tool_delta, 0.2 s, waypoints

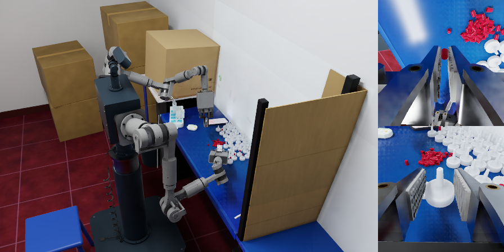R 175 1204 1511, 14 42 90, 99 0 -15, 29. L 102 1135 1677, 5 95 -30, 98 1 20, 7. Camera 1275, 0 56 83, 100 0 0

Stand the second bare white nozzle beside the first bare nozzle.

R473500513500500500495 L499502501499500500493
